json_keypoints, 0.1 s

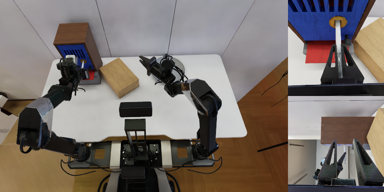R 422 -13 218, 71 70 0, 0 0 -100, 29. L 384 306 191, 87 4 -49, 5 -100 0, 8. Camera -158 -27 858, 49 0 -87, -1 -100 -1
{"right": {"points": [337.1, -97.7, 218.3, 422.3, -13.0, 242.2, 422.1, -13.1, 193.4]}, "left": {"points": [279.2, 301.3, 249.2, 384.7, 292.3, 191.0, 383.2, 320.6, 190.9]}}

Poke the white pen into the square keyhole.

{"right": {"points": [337.1, -97.7, 218.4, 422.3, -13.0, 242.7, 422.1, -13.2, 192.5]}, "left": {"points": [279.3, 301.3, 249.3, 384.6, 296.4, 191.1, 383.6, 316.4, 191.0]}}
